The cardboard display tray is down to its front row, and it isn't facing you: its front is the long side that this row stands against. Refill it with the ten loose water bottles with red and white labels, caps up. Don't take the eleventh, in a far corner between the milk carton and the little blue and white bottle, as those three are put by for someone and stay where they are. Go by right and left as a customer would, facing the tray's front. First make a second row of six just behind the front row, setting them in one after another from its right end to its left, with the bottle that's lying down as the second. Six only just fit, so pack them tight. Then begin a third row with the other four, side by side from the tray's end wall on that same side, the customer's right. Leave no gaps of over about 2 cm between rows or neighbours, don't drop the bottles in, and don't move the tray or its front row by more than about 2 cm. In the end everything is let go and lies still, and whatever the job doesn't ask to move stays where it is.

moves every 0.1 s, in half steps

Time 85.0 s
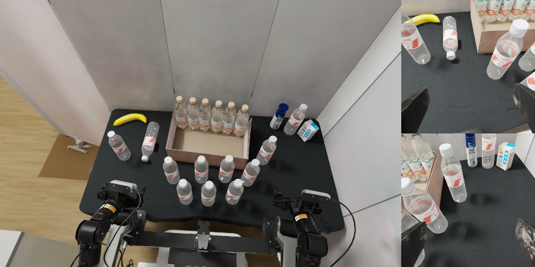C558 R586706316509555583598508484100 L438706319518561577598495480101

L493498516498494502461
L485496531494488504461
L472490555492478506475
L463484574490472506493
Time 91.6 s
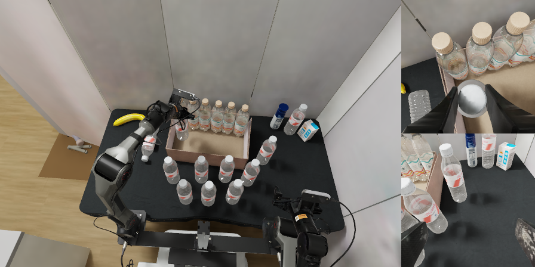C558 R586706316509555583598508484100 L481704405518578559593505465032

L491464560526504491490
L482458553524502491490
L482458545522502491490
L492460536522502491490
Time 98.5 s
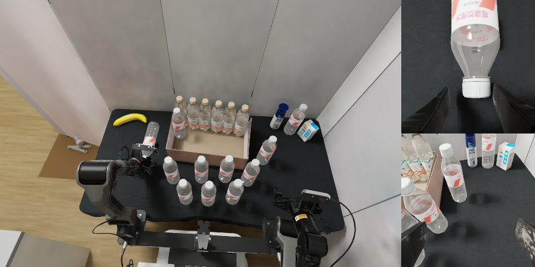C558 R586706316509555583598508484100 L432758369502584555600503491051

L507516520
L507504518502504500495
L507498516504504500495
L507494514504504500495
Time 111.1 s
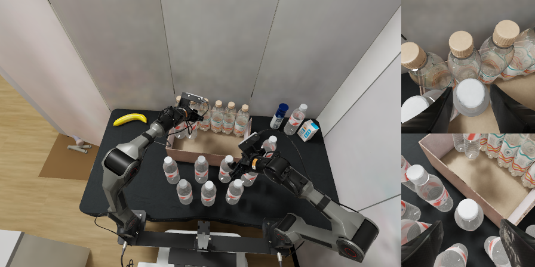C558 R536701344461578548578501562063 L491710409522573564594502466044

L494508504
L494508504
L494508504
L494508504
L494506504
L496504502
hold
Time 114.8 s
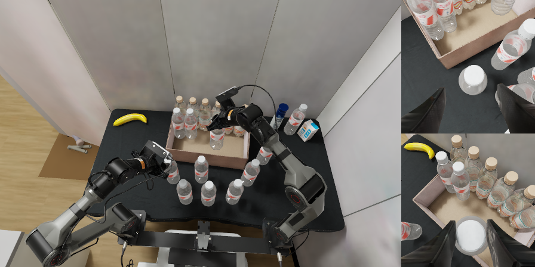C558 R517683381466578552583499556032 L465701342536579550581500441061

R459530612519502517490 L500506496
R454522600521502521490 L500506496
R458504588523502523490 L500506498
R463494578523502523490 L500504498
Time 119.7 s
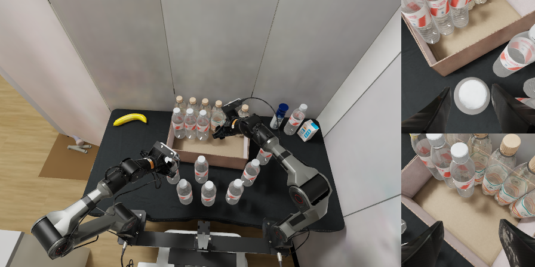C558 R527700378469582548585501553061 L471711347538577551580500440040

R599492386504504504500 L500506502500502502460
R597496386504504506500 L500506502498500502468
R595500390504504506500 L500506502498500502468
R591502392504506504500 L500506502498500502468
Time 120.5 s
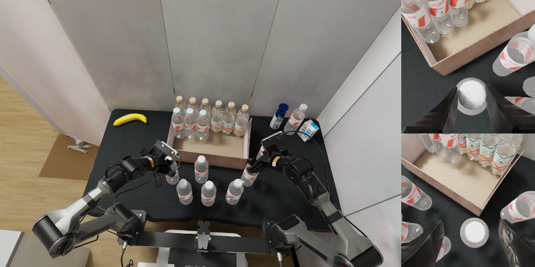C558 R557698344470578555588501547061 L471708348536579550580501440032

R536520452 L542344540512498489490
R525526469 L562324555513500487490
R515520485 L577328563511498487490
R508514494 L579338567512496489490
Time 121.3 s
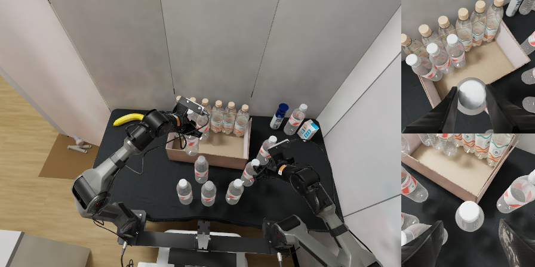C558 R561700339472579555589500545061 L496676371535578552583500445032

R498506496 L613484607513486487490
R498506496 L617504601513484487490
R498506496 L612518591513482487490
R498506498 L608522585515482485490
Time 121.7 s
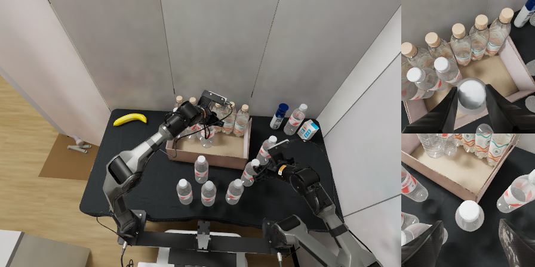C558 R561701339472579555589500545061 L514688386528580554588501453032

R498504498 L593518578519484487490
R498504498 L581510573524486489490
L555496568526490491490
L533484565526494489490
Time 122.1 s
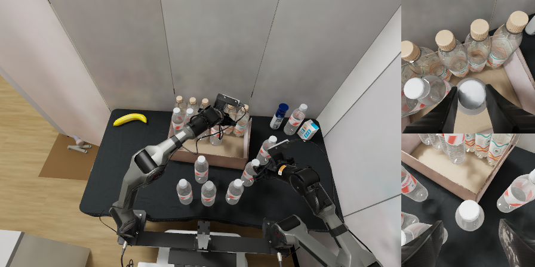C558 R561701339472579555589500545061 L525702396522579558591504459032

L507468558522498489490
L490454554521500487490
L478448549519500487490
L476450543519500487490
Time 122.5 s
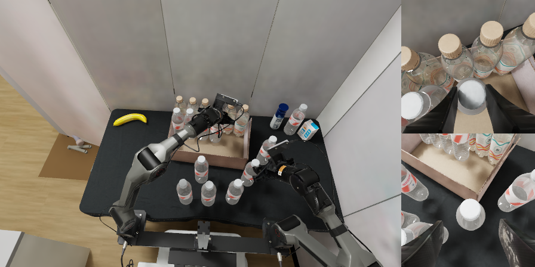C558 R561701339472579554589501545061 L523708402521578559592505461032

L481450531518502489490
L489448523517502487490
L493452516516502491490
L495460516514502493490
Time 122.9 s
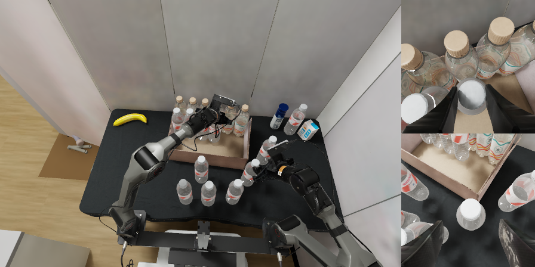C558 R561701338472579554589501546061 L522710403523577560592503460032

L495474514508500496490
L493490512504500498490
L490504510498500498490
L490518506492500500490
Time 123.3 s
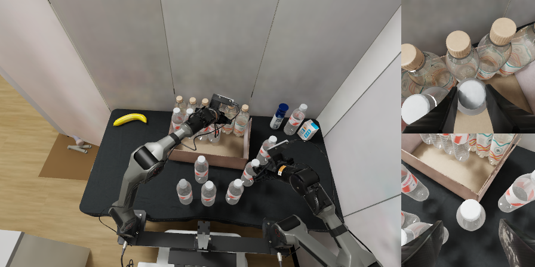C558 R561701339472579554589501546061 L521710404524577559592502460032

L490514506494500500514
L494512504496500502513
L494512504498498502511
L494508502
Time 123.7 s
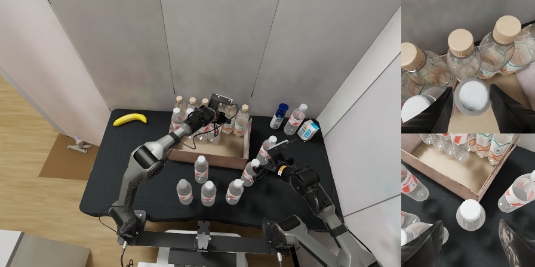C558 R561701339472579555589501545061 L521711404524578558592501460044

L496506502
L496504502
L496502502
L496502502
L496504502
L496504502
L496502502
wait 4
R496512508 L496484496
R491522516 L494466492
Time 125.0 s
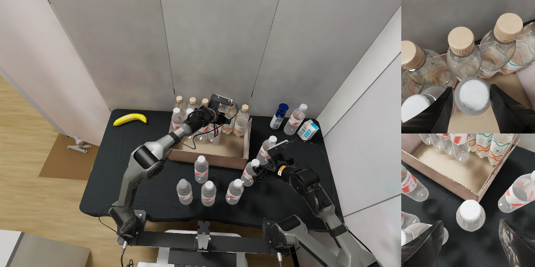C558 R561702339471578555589501545061 L520711404524578558592501460044

R487534527 L487446475498502502500
R483542533 L482428459498506502500
R483544531 L473438429498516502518
R485540529 L466456403498522502518
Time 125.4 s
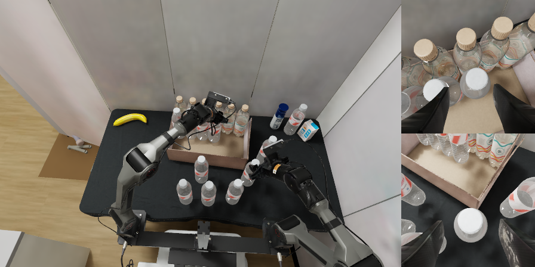C558 R559707343471578556589501545061 L516702398525579556591502458056

R487530521 L463480378496530502510
R491522516 L466490367496534500500
R494514510498500500460 L464492363500538500500
R496510504498500500460 L462490362502538498500
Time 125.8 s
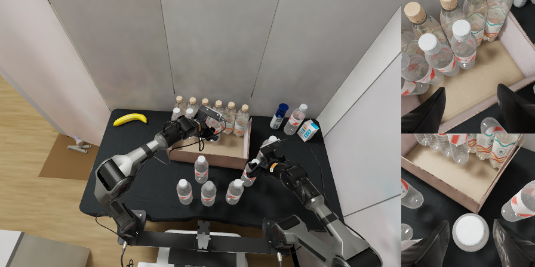C558 R557710346471578556589501545040 L507701376533581549582501442061

R496508502498500500460 L464494367502536498500
R498508502498500498469 L466494373502534496500
R498508500498500498469 L471496387502532496500
R498508500498500500469 L474496399502530496500
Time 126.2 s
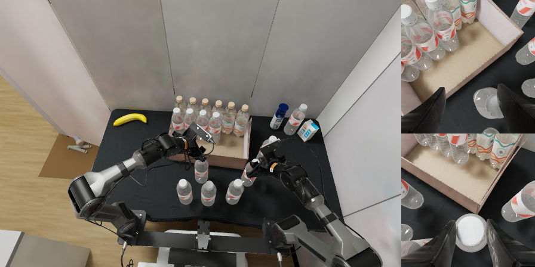C558 R557710346471577556589501545032 L500700356542580542570501429061

R494484508504500502490 L478500415502526498500
R491460514510500506490 L483502427502522498500
R489424517510500506490 L494508448502518498500
R487390517510500506490 L503512466502514498500
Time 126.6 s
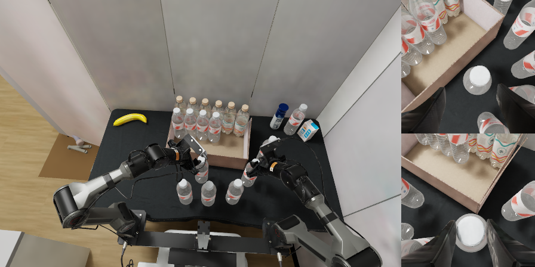C558 R557708346471579555589501545032 L497701346547579538562501422061

R477348521512498507490 L507510480502510498500
R469326523512498509490 L507504488
R461326534510500510490 L506498492
R458336542508502510490 L506496494
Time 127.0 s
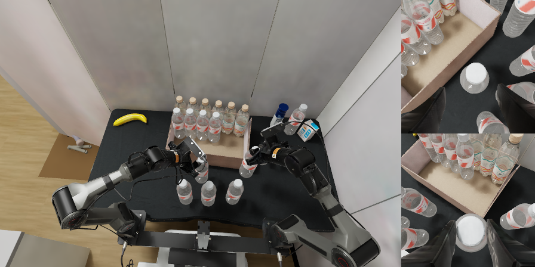C558 R552685349469577555588502547032 L497702345548579538561501420061

R461370580510506508490 L506496494
R465398614514508503490 L506496494
R468448638518510503490 L506498494
R470482647518510503490 L506496494
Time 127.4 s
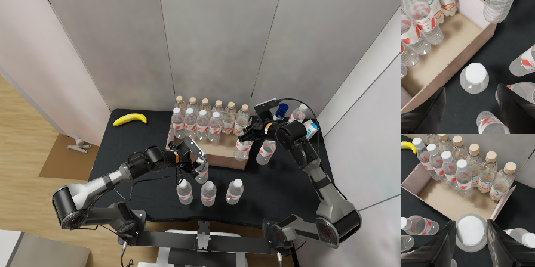C558 R546676366471578556590503544032 L497702345548579538561501420061

R474518641518508503490 L506496494
R474536635518506505490 L506498494
R473538619523504511490 L506498494
R473536607523504513490 L506496494
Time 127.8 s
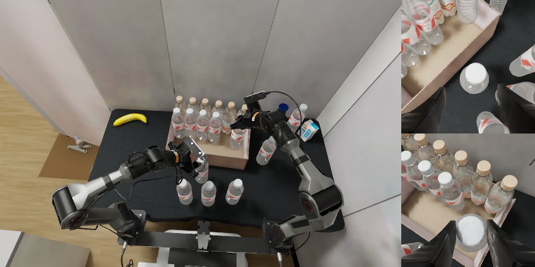C558 R543690385474578557592501540032 L497702345548579538561501420061

R474524593525504515490 L504496494
R474512585525504515490 L506498494
R473494575525502515490 L506498494
R473480567523502513490 L504498494
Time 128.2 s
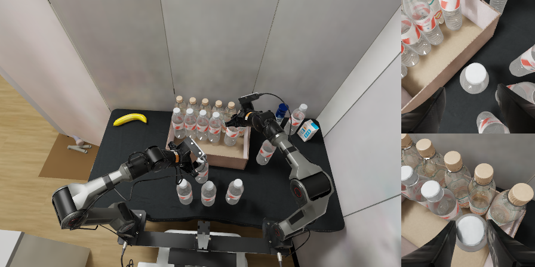C558 R540703396473576559592503539032 L497702345548579538560501420061

R468468555521500511490 L504498494
R462458550520500509490 L506498494
R462450544522500509490 L506496494
R460448538523500511490 L506496494
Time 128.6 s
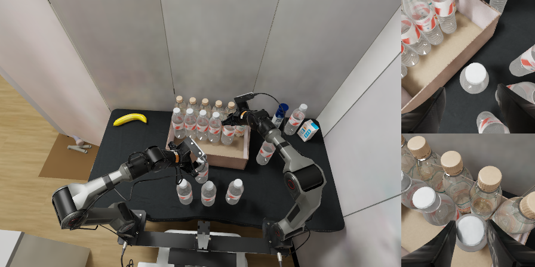C558 R537708401473576559592503539032 L497702345548579537560501420061

R467450531523500511490 L504496494
R473454527523500511490 L504498494
R479460521518502509490 L504498494
R481470517512502507490 L506496494
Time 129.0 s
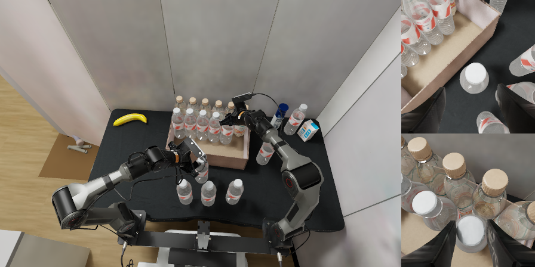C558 R535709402473575560592503539032 L497702345548579537560501420061

R485482513506500502490 L506496494
R486496509502500500490 L506496494
R488506505496500496490 L506498494
R492516500492500492490 L504496494
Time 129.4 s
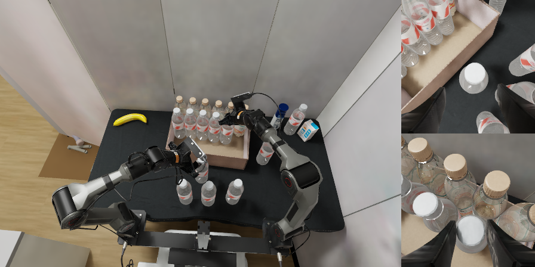C558 R534709403473576560592502539032 L498702344549579537560501420061

R492514500494500494515 L504496496
R494512498494500496515 L504498496
R496512498496500498512 L504498496
R496510498 L504498496
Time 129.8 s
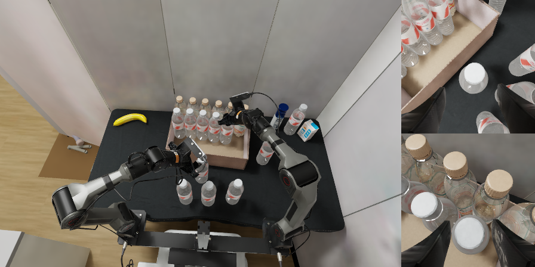C558 R534710403474577559592501539045 L498702344549579537560501420061

R496506498 L504496496
R496506498 L504498496
R496506498 L502498498
R496506498
R496506498
R496506498
R498504498
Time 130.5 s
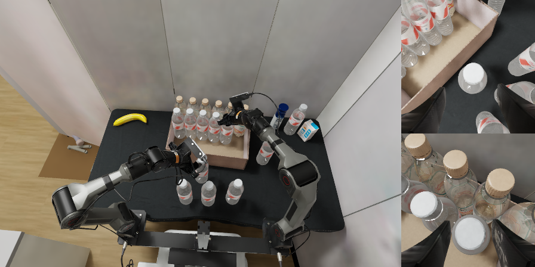C558 R534711403474577558592501539045 L498702344549579537560501420061

hold
hold
hold
hold
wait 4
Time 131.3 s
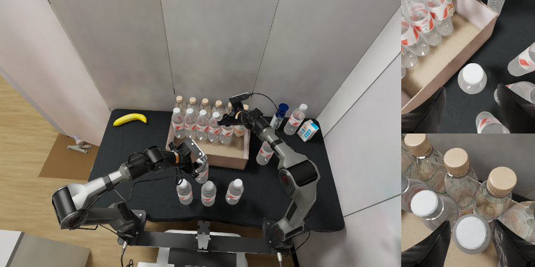C558 R534711403474578558592501539045 L498702344549579537559501420061

hold
R502480496
R504462490
R521444475498504500500
R536430460500506500500
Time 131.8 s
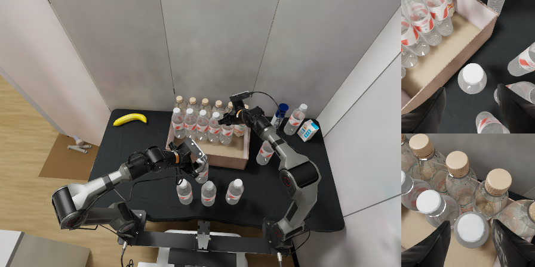C558 R535707400475579556592501538045 L498702344549579537559501420061

R569442439500512500517
R597462424500518500517
R620484411498524498509
R628494406496528498500
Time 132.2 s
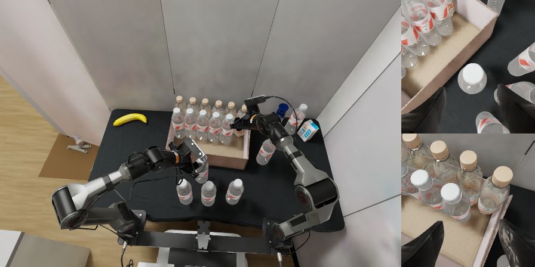C558 R549700388481579558596501529061 L498702344549579537559501420061

R626496408498528500500
R620498411500528500500
R607498419500524500500
R595500426500524500500
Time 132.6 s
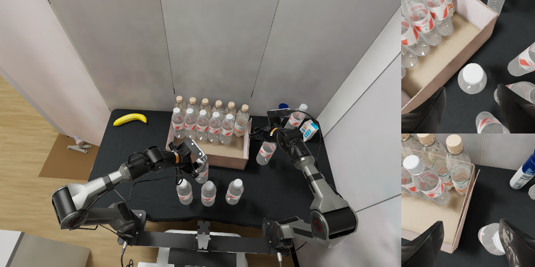C558 R568699374490579560599501514061 L498702344549579537559501420061

R579502438500520500500
R566506447500518500500
R547514466500512500500
R533520481500508500500
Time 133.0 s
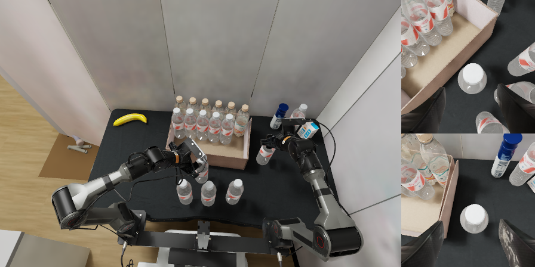C558 R579700367497579561600500504061 L498702344549579537559501420061

R518516489
R508506496
hold
R500496502
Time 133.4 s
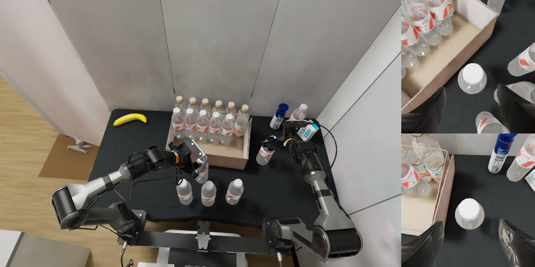C558 R580701366498580560600500503061 L498702344549579537559501420061

hold
hold
hold
hold
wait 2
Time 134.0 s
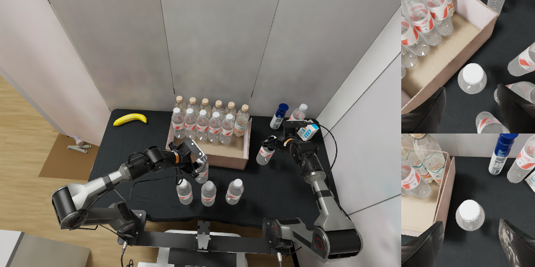C558 R580701366497579561600501503061 L498702344549579537559501420061

hold
hold
hold
R498512508
R497524518
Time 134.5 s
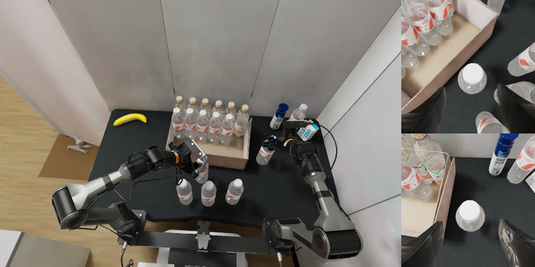C558 R580701366497578562600501504061 L498702344549579537559501420062

R495538528
R493548534
R495548534
R497544532
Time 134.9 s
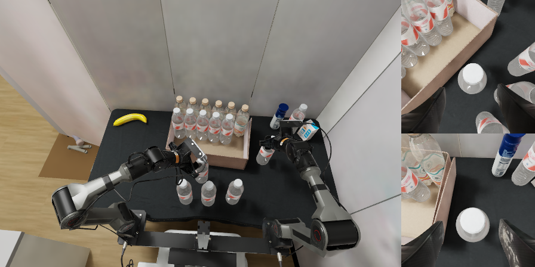C558 R579708371496578562600501504061 L498702344549579537559501420062

R501532524
R503526518
R502518510498502498460
R502514506498500498460
